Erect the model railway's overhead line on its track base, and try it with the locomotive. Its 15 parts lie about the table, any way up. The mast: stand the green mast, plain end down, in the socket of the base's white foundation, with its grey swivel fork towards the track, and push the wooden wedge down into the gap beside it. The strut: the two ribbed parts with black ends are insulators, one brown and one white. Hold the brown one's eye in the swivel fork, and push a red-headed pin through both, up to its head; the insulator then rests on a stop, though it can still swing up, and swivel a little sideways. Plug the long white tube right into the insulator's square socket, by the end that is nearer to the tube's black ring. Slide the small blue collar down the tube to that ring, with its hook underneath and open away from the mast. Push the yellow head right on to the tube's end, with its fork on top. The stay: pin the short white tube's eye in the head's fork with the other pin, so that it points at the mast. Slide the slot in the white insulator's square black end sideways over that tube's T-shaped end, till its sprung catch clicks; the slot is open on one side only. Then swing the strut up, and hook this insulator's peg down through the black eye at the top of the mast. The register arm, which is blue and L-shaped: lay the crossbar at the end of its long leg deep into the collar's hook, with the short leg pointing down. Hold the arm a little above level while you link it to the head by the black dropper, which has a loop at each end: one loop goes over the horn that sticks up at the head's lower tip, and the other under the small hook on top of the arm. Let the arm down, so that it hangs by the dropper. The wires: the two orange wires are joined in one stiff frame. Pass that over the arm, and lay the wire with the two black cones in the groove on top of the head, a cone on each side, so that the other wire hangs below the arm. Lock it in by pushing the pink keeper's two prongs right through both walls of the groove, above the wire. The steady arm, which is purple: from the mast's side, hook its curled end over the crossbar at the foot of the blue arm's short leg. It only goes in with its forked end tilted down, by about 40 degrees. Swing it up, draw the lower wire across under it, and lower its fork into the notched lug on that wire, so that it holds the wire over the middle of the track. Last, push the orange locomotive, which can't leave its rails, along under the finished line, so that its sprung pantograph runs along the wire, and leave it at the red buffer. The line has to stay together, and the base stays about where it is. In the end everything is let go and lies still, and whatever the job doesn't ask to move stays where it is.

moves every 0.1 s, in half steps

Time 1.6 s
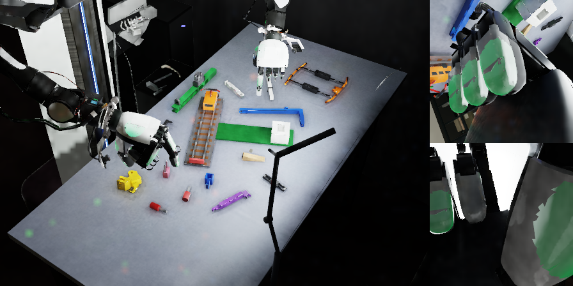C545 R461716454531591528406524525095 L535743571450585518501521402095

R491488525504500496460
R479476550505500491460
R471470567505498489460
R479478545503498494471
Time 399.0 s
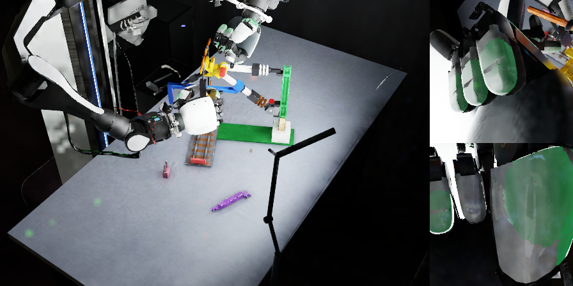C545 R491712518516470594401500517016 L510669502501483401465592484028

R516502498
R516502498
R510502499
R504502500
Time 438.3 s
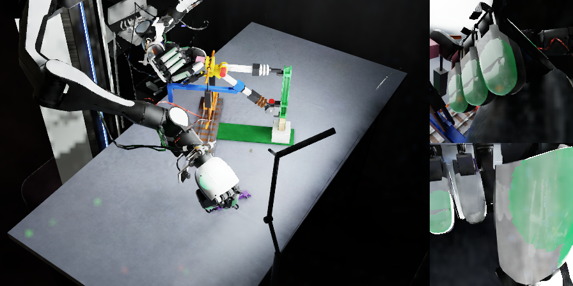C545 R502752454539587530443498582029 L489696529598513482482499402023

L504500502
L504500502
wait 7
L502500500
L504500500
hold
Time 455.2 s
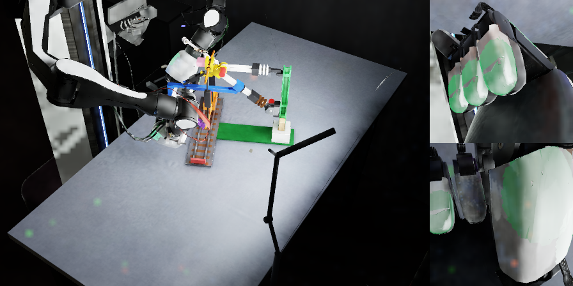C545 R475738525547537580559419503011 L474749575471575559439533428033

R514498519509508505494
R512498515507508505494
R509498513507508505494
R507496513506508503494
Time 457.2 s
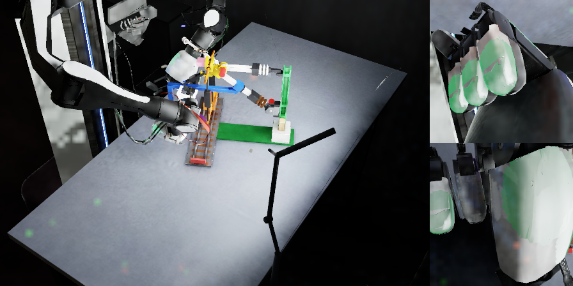C545 R477739531552533579564424490011 L474749575471575559439533428033

R485500510502494502494
R491500507
R496500502
R498500502
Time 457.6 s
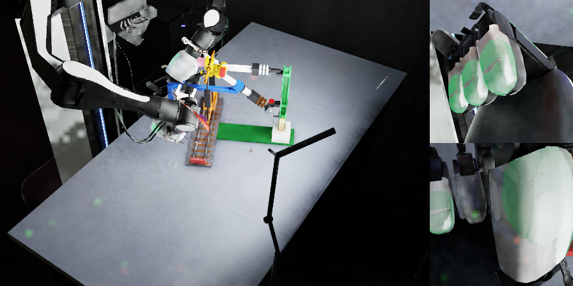C545 R476738532551533580565424490011 L474749575471575559439533428033

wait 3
R496502504
R495504507
R497502506
hold
hold
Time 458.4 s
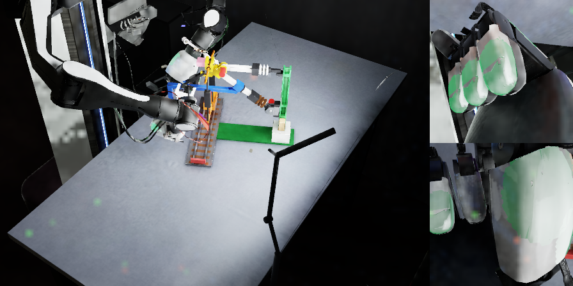C545 R476738533550532580565424490011 L474749575471575559439533428033

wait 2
R498504500498502500494
R496504500
R496502500
hold
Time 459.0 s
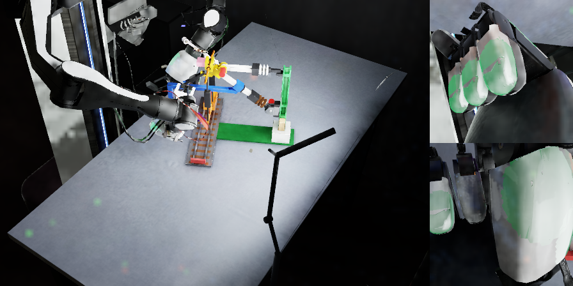C545 R475739533551533580565424490011 L474749575471575559439533428033

R496502498
R492502501
R488502499
R488500499
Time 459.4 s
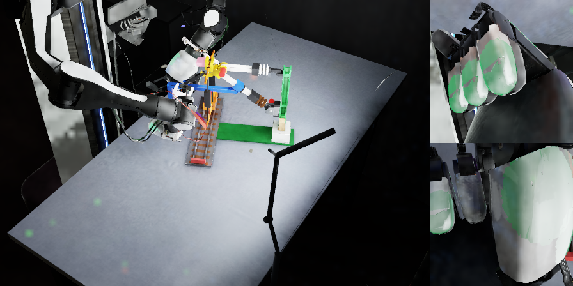C545 R474739533551533579564424490011 L474749575471575559439533428033

R492500499
R494500499
R496502498
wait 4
R502500500
R508498499
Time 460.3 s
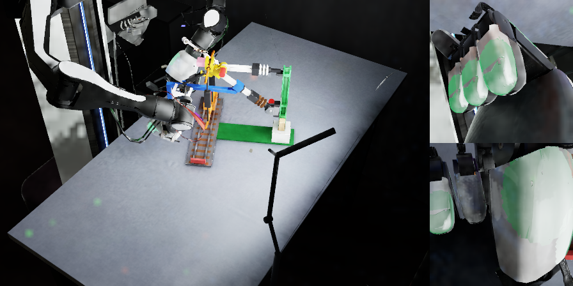C545 R474739533551533579564424490011 L474749575471575559439533428033

R510498495
R509498493
R508498495
R508498499
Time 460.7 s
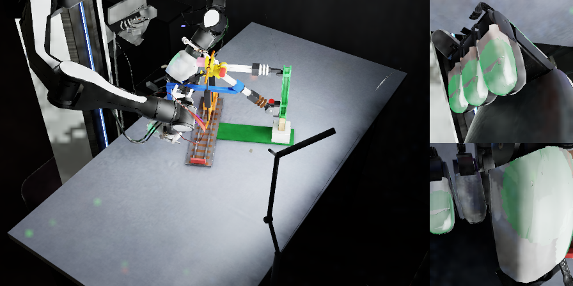C545 R474739532550534580565425490011 L474749575471575559439533428033

R508498501
R506500501
R508500499
R506498499
R504498500
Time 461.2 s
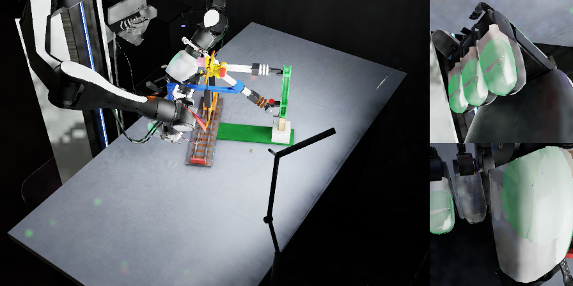C545 R474739532550534580565425490011 L474749575471575559439533428033

hold
hold
hold
R500498498
R500494498
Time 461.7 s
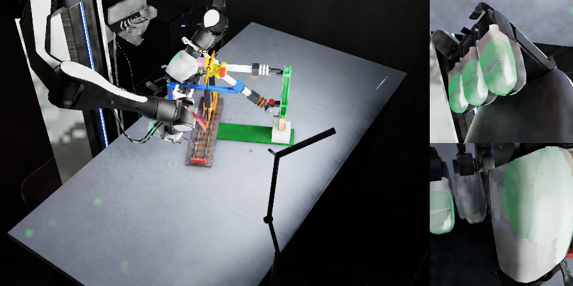C545 R474739532551533580565425490011 L474749575471575559439533428034

R496494498
R494496499
R488500501
R488500501
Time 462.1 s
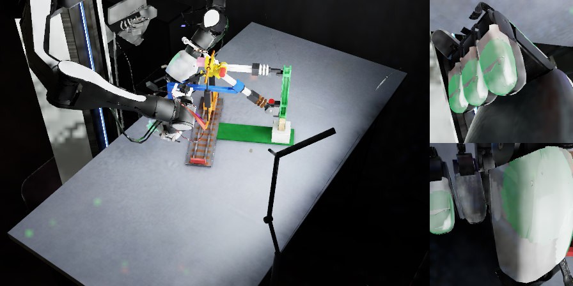C545 R473738532551533580565424490011 L474749575471575559439533428034

R492500501
R496500498
hold
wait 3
R496502500
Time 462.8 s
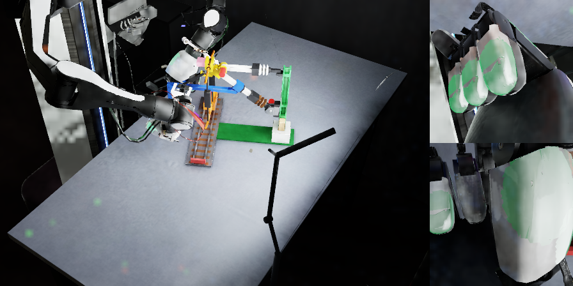C545 R473738532551533579564424490011 L474749575471575559439533428034

R492504501
R490506501
R492506501
R496504502
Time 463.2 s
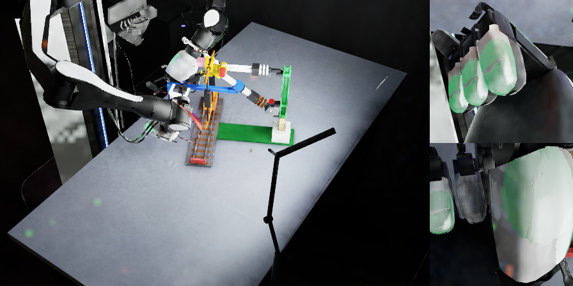C545 R472739533551533580565424490011 L474749575471575559439533428034

R498504502
hold
hold
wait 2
R502498500495498488494
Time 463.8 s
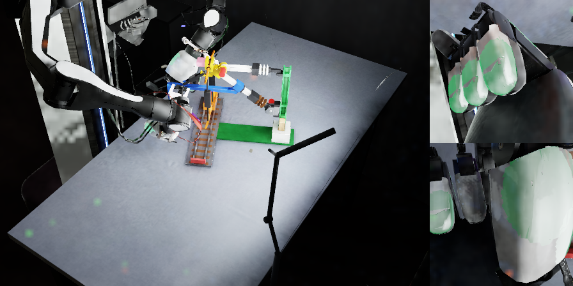C545 R472739533551533579564423491011 L474749575471575559439533428034

R504496500489498475494
R502494500491498469494
R500492498493500469494
R500494498495500468494
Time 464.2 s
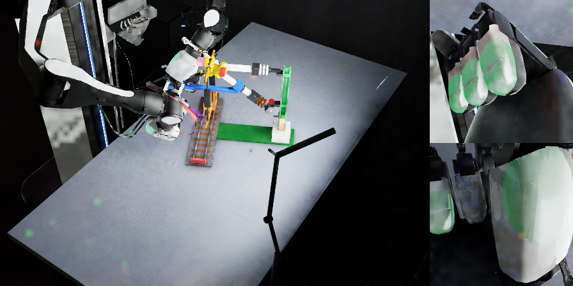C545 R473738533556527578548412496011 L474749575471575559439533428034

R500494496495500468494
R500494496495500470494
R500492496495500470494
R500496496496500482494
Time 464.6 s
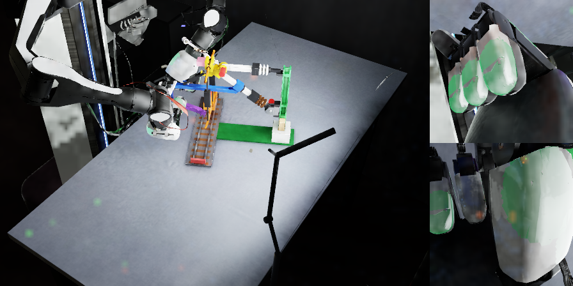C545 R473737533561518578530405498011 L474749575471575559439533428034

R498498498497500492494
hold
hold
hold
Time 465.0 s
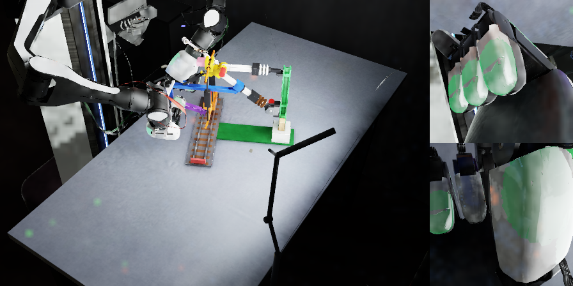C545 R473737533561517577528404499011 L474749575471575559439533428034

hold
R500498498500500486494 L504498500489510495509
R500496498501500474494 L506494499479520490509
R500494496499500468494 L502488504477522488508
R499492492495500468494 L507488507478522486507
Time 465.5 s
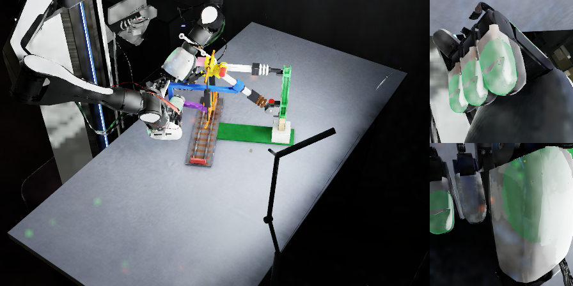C545 R473736533563507578512401499011 L474748573485586550430527433037

R499492494492500467494 L509486505478522484506
R498492496494502466494 L508486503478522484505
R498492498494502466494 L510484503478522484500
R498492496494500466494 L510484503478520484500
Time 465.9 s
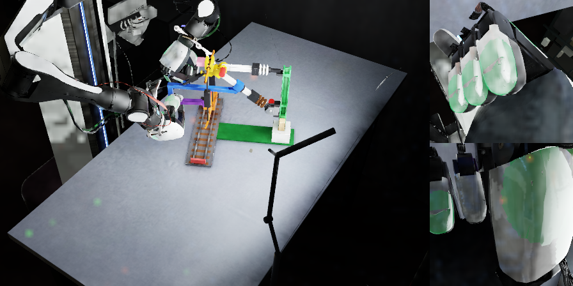C545 R473734533563495578489401503011 L476745571503594535422524443038

R498494496498500480494 L512484503480520484500
R500498496499502494494 L512484501480520484500
L514482499478522484500
L514482499480522484500
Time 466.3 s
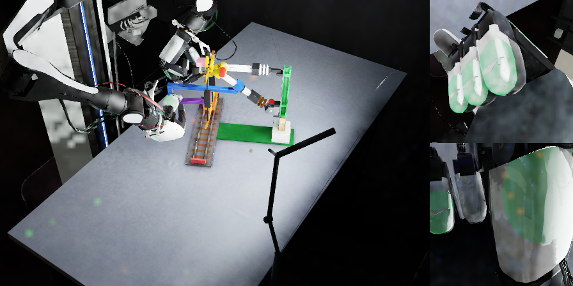C545 R473734532564493577484401504011 L477742569519597517415524453038

L514482499480522484500
L516482496480522484500
L516482498480522484500
L518480496480522482500
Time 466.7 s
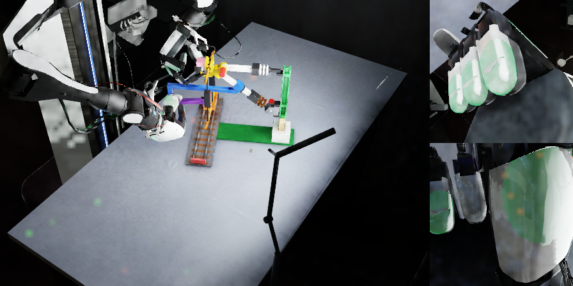C545 R473734532564493577484401504011 L480739567531595496411528464038

L520482496482522484500
L519480494480522484500
L519480494480524484500
L526482495482522482500
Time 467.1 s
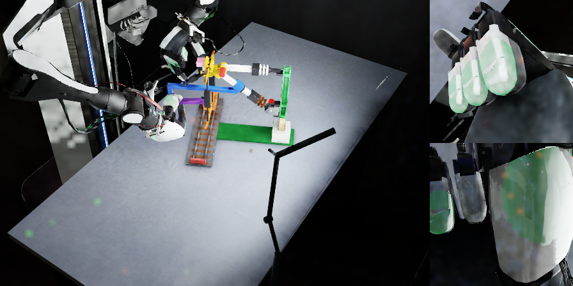C545 R473734532563493577484401504011 L482734564539589475409533476038

L527482493480522482500
L525482491480524482500
L523484493482524484500
L523484489480524484500
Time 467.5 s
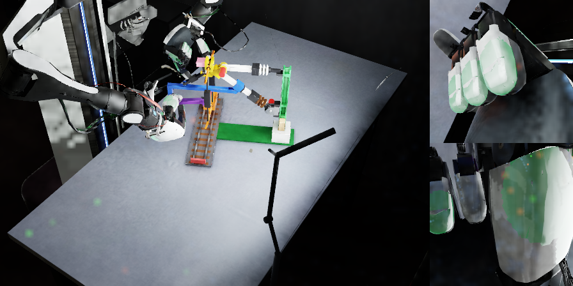C545 R473734532563493577484401504011 L485730561542578454410541488038

L523484489480524484500
L523486489482524484500
L523486489482526484500
L521486486480528484500
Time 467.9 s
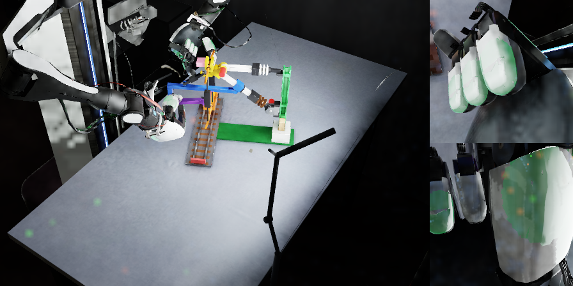C545 R473734532563493577484401504011 L489727559540566436414550498038

L520486484478526484500
L518488484480526484500
L518492484480526486500
L516492482480528484500
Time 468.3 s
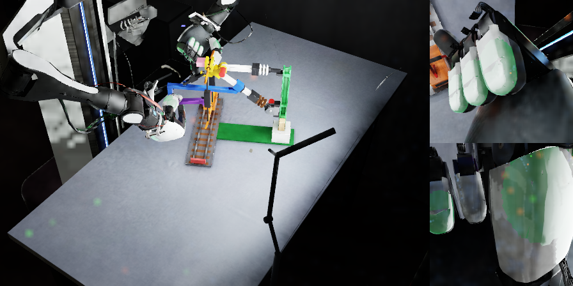C545 R473734532563493577484401504011 L491724556532551420420560506038

L516496480480528486500
L514494478480530486500
L514498476482528486500
L512498477483524488500
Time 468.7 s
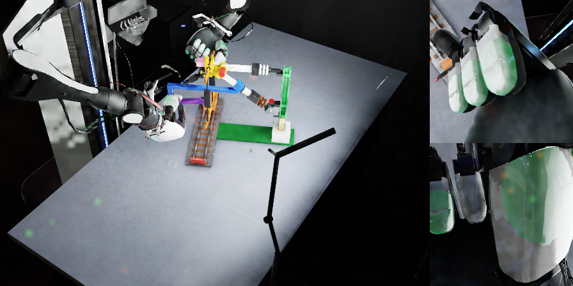C545 R473734532563493577484401504011 L494722552520536409429569512038

L506500481487518491500
L504504483496508496500
L502506484
L502504484
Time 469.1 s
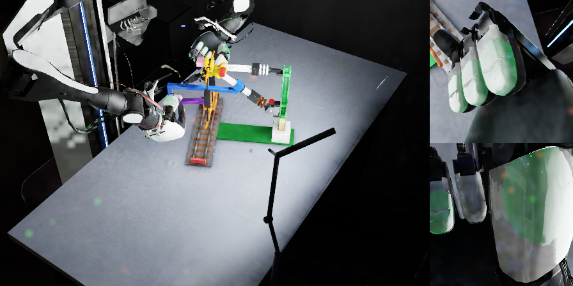C545 R473734532563493577484401504011 L495723549516533407431571513038

L502506484
L503504490
L501502494
hold
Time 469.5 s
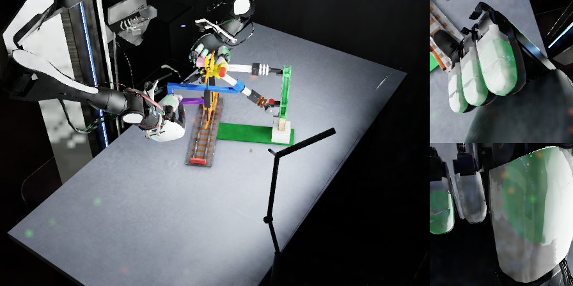C545 R473734532563493577484401504011 L495723548515532407431571513038

hold
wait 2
L504504485
L505508473
L501506476
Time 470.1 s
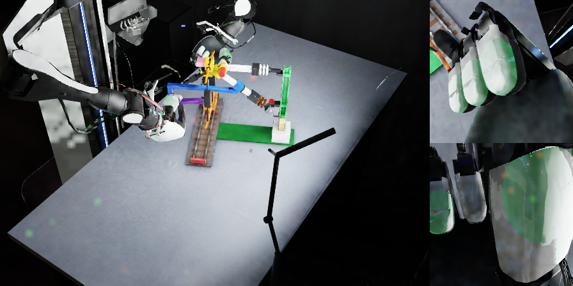C545 R473734532563493577484401504011 L496724545516533407431571513038

L497506476
L500508478500502498500
L500506478
L500506480
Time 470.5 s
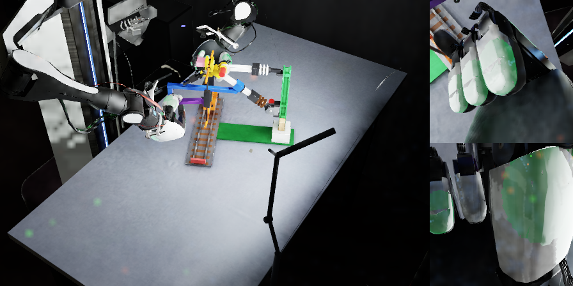C545 R473734532563493577483401504011 L496725542516533407432572514038

L495504488
L490502497
L486500501
L484500504
